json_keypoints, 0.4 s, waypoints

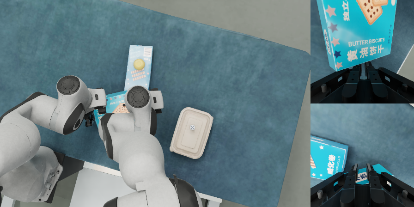R 320 -77 63, -5 5 -100, -91 -41 2, 19. L 242 92 75, -23 -8 -97, -87 -42 24, 8. Camera 253 -175 1400, 8 3 -100, 26 -97 -1
{"right": {"points": [325.2, -82.9, 182.6, 337.7, -69.0, 62.4, 301.8, -85.1, 63.3]}, "left": {"points": [268.7, 102.3, 191.1, 229.3, 86.5, 78.0, 254.0, 98.4, 71.3]}}

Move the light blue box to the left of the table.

{"right": {"points": [316.4, -63.2, 237.3, 331.4, -49.1, 117.5, 295.2, -65.2, 117.6]}, "left": {"points": [280.7, 81.1, 243.1, 246.3, 65.4, 128.4, 271.2, 76.5, 122.8]}}
